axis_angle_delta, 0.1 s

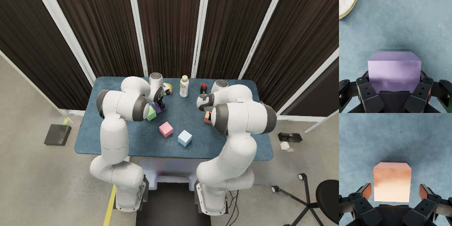R 474 -271 87, -3 0 -100, -96 29 3, 85. L 562 111 51, 0 1 -100, -79 -61 -1, 67. Camera -195 -17 1216, 51 3 -86, 4 -100 -2

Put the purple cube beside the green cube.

right position: 0.6 -0.3 -0.6; rotation: 0.03 -0.61 -0.79 1.8
left position: -1.0 0.3 0.3; rotation: -0.35 -0.04 0.94 1.7; gripper: 2.7
